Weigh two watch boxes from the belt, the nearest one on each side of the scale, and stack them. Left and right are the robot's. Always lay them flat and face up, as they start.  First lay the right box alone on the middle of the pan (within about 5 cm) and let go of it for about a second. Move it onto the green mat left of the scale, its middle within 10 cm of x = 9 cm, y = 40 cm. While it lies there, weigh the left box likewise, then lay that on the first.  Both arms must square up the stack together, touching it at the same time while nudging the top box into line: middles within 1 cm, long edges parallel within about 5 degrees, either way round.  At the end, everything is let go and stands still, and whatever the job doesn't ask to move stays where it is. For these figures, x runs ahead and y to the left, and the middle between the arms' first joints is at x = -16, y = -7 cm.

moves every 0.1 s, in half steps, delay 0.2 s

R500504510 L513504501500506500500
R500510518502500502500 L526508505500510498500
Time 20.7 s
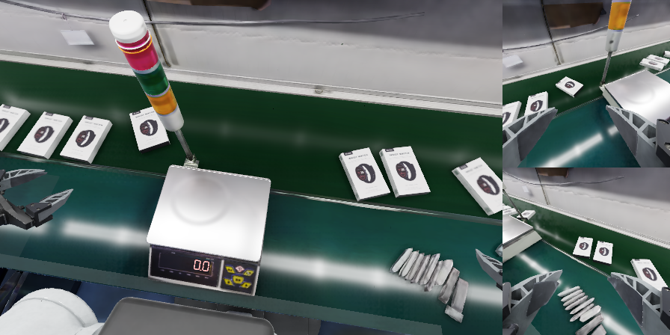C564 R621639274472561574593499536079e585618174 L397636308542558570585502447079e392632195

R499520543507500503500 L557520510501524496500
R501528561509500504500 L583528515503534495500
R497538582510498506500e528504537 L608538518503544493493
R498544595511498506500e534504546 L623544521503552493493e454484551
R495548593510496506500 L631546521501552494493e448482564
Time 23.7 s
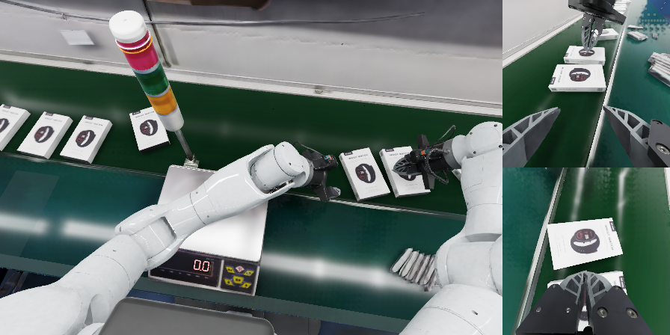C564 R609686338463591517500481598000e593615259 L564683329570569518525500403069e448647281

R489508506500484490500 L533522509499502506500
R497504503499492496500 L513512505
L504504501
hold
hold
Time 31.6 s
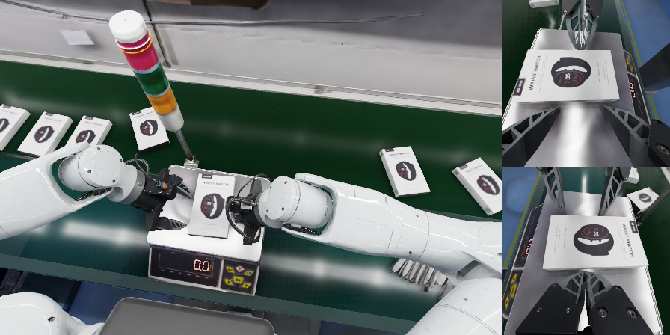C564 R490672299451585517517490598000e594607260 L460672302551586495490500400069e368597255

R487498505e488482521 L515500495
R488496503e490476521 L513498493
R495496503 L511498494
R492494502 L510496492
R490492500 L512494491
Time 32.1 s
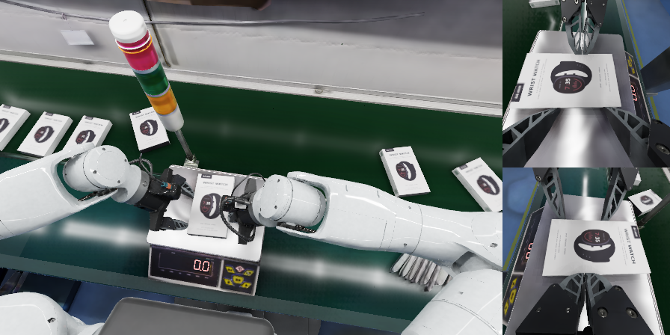C564 R488672300450585517516490598000e592604263 L462672302551586495491500400069e369598256

R490486500e495476513 L510488492
R490480500e497468513 L511482494
R485466499 L505468493
R479456496 L496458491
R477458499 L496460493
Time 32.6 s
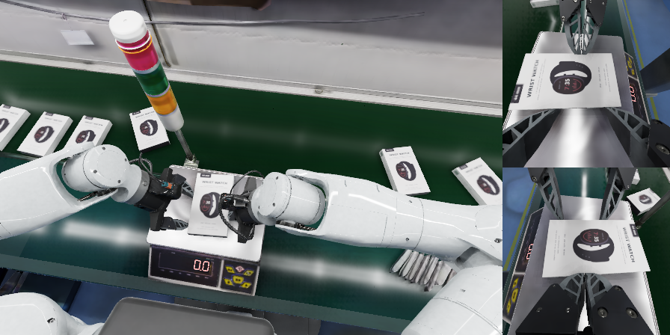C564 R487670300452586517517490598000e592600265 L462670301550586495491500400069e369597256

R480464500e489466517 L499466494
R485478499e492470512 L503480493
R490488500 L507490494
R491494498 L509496492
R489496498 L509496492
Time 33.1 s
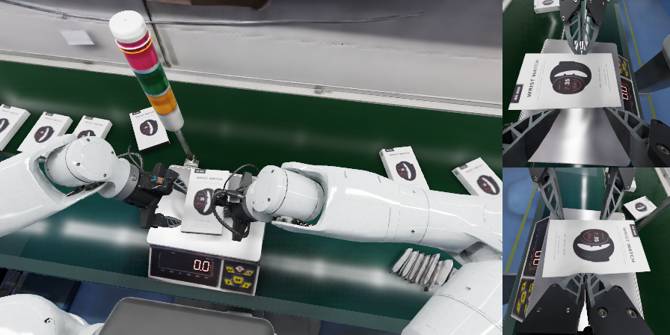C564 R485663300451586517517490598000e590595267 L460663301550586496491500400069e368596252

R489496498 L509496492
R491496498 L509496492
R491496498 L510496492
R491496498 L510496492
R479496496 L498496490
R466494495 L485496489
R441494492e458492542 L460496486500502500500
R420494491e440492556 L441498484
R396494490501494504500 L418498481
R376492486501496506500 L401500478
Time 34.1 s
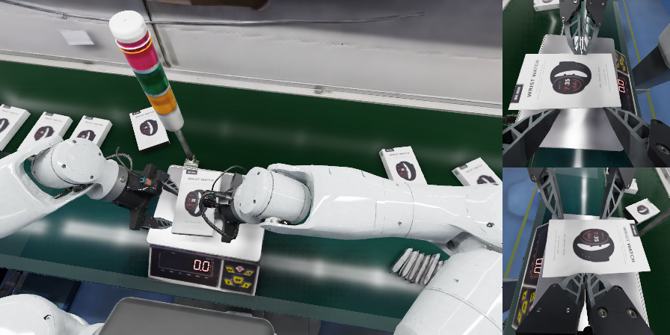C564 R478663299452586517517490598000e584596273 L452663300550587496491501400069e367594246

R366492484501498506500 L393502476
R363492482501496506500 L390502475496500501500
R361490483501498506500e374502543 L389502477e509458447
R361488483501498506500e372492534 L389502477e510454461
R361488483502498508500 L389500477
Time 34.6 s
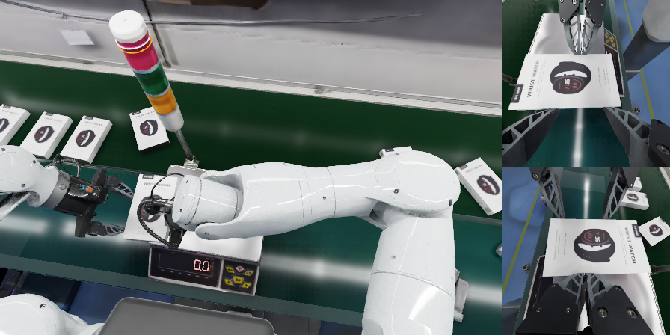C564 R449663295450585516515490598000e559600287 L424663297549587497491501400069e366588227

R362490485502500508500 L391500480498498498500
R364498484501500506500e373492499 L394510482
R365506480499500506500e375490488 L393518480498500498500e502476510
R391534480501500506500 L421548482e500480527
R417558483501500506500 L447572483
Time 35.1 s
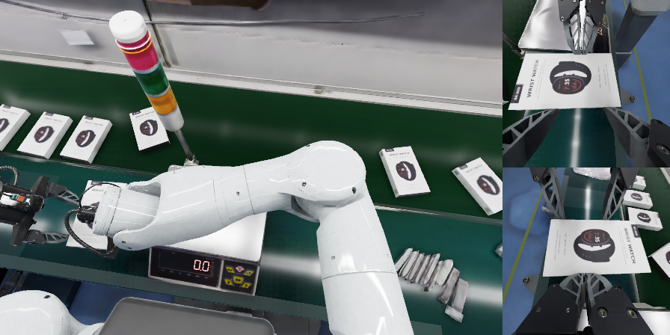C564 R417664291449584516515490598000e529601291 L392664292547588497491501400069e368581220

R449582482 L480594484
R468590484 L499600486
R481584486 L514592487497502495500
R483572485 L516580488497502495500
R483548489e492552481 L517556492
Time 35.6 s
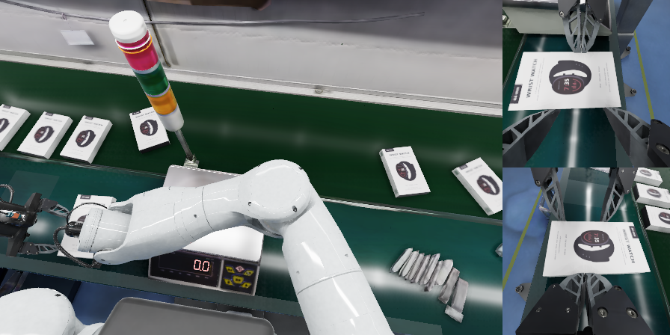C564 R404683289448583517515489598000e513608286 L379684290546589497492501400069e367582228

R484528491e497548484 L519538494e498506527
R484516491495502505500 L520528496e499504523
R484512493 L520524498
R489508496 L516516499
R492508493e505524493 L511512496
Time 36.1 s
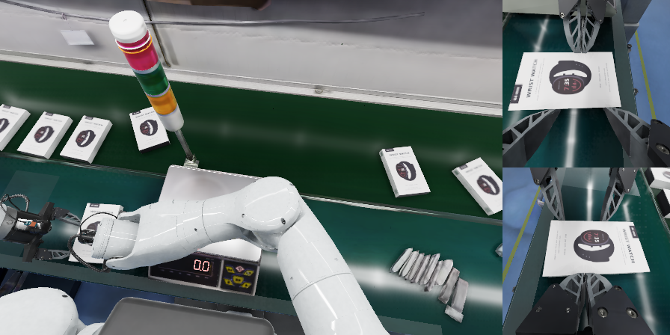C564 R404695288448584516515490598000e511617283 L378696289546589497493500400069e366585234

R499506496e513526493 L503508497
R507506496 L497504497
R516502497 L487502499
R520498498 L479500498
R512498499 L487502499
